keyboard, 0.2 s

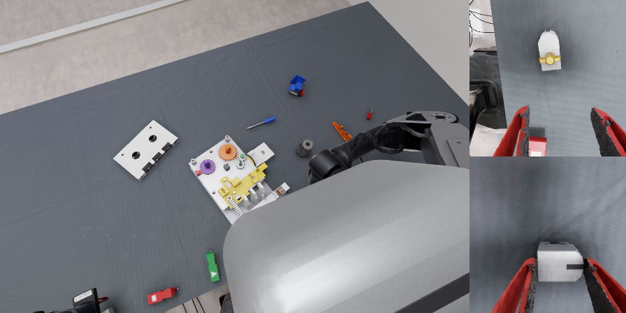R 248 746 132, 9 97 -24, -93 0 -36, 33. L -333 701 -145, 4 100 0, -40 2 91, 43. Camera 773, 0 93 38, 100 0 0

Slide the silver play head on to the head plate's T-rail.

R> x33 L> a15 f5 s13 q3 j1
